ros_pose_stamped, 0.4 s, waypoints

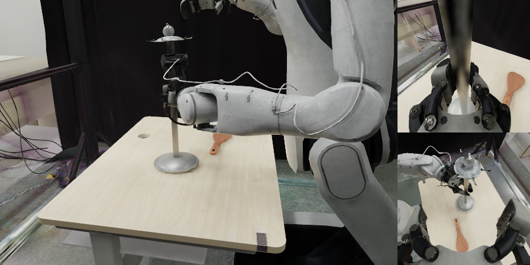R 338 -117 468, 31 83 -47, 93 -36 -1, 120. L 403 -9 234, 55 -83 -8, -83 -56 1, 14. Camera 161 845 450, 17 -92 -36, -98 -18 0
right_pose: {position: {x: 0.3383, y: -0.1172, z: 0.4684}, orientation: {x: -0.707, y: -0.484, z: -0.422, w: 0.295}}
right_gripper: {position: 0.1202}
left_pose: {position: {x: 0.4029, y: -0.0090, z: 0.2339}, orientation: {x: 0.650, y: -0.344, z: 0.597, w: 0.322}}
left_gripper: {position: 0.0138}

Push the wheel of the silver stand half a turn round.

right_pose: {position: {x: 0.3339, y: -0.0234, z: 0.4823}, orientation: {x: -0.762, y: -0.477, z: -0.398, w: 0.183}}
left_pose: {position: {x: 0.3690, y: 0.0666, z: 0.2571}, orientation: {x: 0.639, y: -0.345, z: 0.607, w: 0.321}}
left_gripper: {position: 0.0000}
